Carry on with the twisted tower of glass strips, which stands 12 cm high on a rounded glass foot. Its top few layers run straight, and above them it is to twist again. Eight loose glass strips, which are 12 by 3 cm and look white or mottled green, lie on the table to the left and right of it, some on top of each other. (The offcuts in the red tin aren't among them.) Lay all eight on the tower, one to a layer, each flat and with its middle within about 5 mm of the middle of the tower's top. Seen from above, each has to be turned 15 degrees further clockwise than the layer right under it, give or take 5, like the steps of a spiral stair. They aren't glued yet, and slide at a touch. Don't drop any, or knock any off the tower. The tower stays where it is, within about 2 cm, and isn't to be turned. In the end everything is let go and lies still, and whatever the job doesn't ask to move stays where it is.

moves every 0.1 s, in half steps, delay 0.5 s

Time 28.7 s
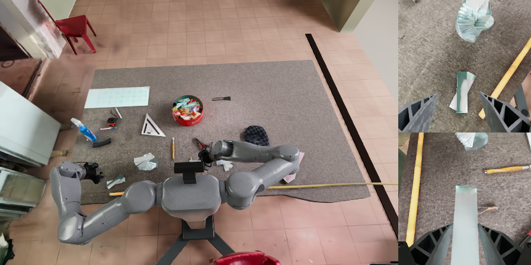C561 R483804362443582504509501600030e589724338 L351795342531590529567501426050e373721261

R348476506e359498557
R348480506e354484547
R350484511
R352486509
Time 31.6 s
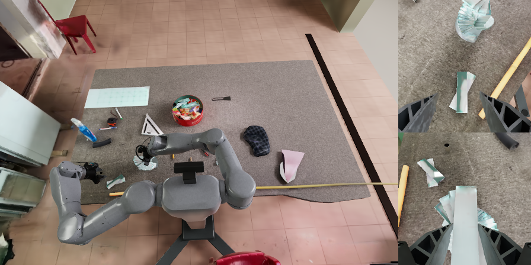C561 R402803370442582503506501600031e514730362 L351795342531590529567501426050e373721261

hold
hold
hold
hold
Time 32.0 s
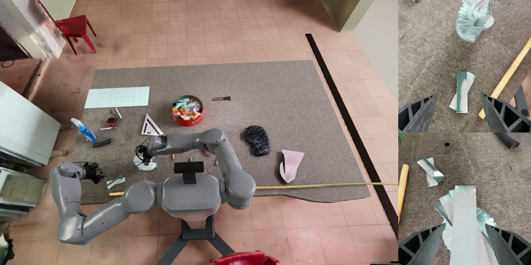C561 R402803370443582504506500600049e514729362 L351795342531590529567501426050e373721261

hold
R500484500
R502468500
R543456506
R585456507500498500500
R628474515500496500500
R645488517e636456514
R657506518500496498500e639456502
R658510516502494498500
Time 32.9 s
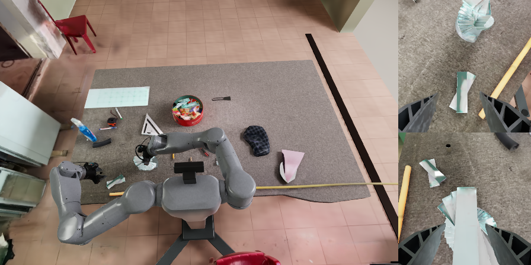C561 R405799369443582503505500600049e520727363 L351795342531590529567501426050e373721261

R654516516
R654522514500498498500
R652530512500496498500
R650532515500496500500
